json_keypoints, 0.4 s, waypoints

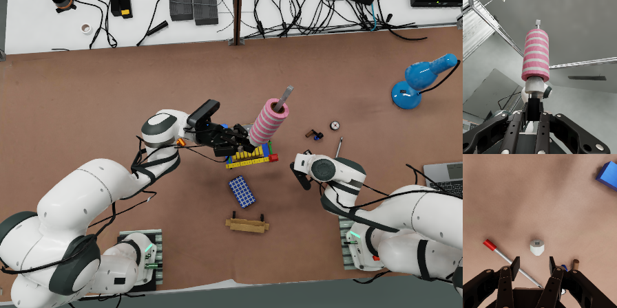R 325 -301 97, 14 -24 -96, 87 50 0, 56. L 353 9 508, -39 -81 44, -67 58 47, 23. Camera 237 72 1203, 14 -1 -99, -7 -100 0
{"right": {"points": [308.1, -272.4, 211.9, 291.9, -319.8, 96.5, 357.9, -282.0, 96.8]}, "left": {"points": [399.8, 106.5, 455.6, 338.8, 21.5, 518.2, 367.3, -3.1, 498.0]}}

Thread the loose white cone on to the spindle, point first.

{"right": {"points": [312.0, -271.0, 202.9, 295.1, -316.8, 86.9, 360.6, -278.6, 87.1]}, "left": {"points": [399.8, 106.7, 455.7, 346.5, 15.2, 512.9, 359.8, 3.7, 503.4]}}
